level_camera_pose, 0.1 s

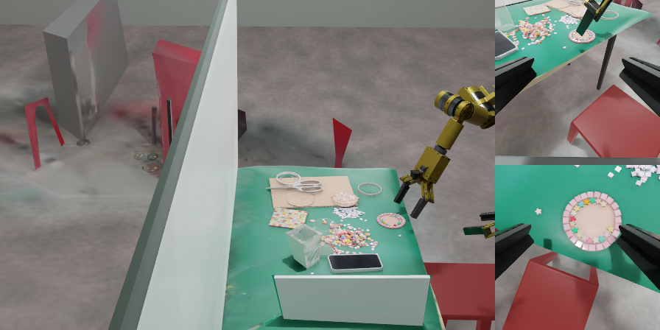R 514 1068 1739, -44 88 -18, -31 4 95, 91. L 667 1001 1556, -63 48 61, 70 0 72, 91. Camera 1117, 0 46 89, 100 0 0
R629767685456588482469504595091 L667750639437548561570500572091

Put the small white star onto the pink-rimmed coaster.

R627765670450583478461501592091
